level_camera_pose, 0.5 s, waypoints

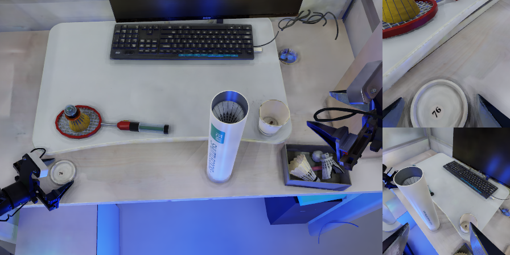R 215 491 265, -68 47 56, 64 2 77, 70. L -362 894 294, 63 45 63, 71 0 -71, 87. Camera 909, 0 90 43, 100 1 0
R554623316432547556564502577070 L410724324563545563571500429087

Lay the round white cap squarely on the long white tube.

R554623316432547556564502576070 L409725323562547563571499430087
